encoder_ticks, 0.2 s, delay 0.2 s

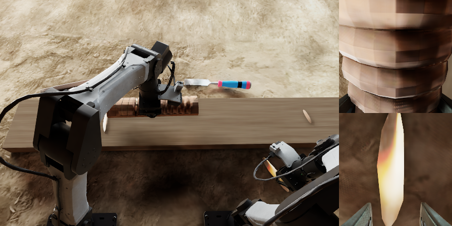R joints -54 82 43 -49 -1 -86, 133 -405 346, 4 -1 -100, 53 -84 3, 47. L joints -28 118 100 -67 1 61, 364 30 409, 7 -5 -100, -100 -1 -7, 72. Camera 2 1 1015, 48 -4 -88, -2 -100 4
1435,2984,2534,1494,2032,1069,47,1725,3386,3180,1287,2061,2742,72

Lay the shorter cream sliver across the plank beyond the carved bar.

1434,3007,2504,1542,2029,1074,46,1727,3432,3175,1285,2059,2745,30
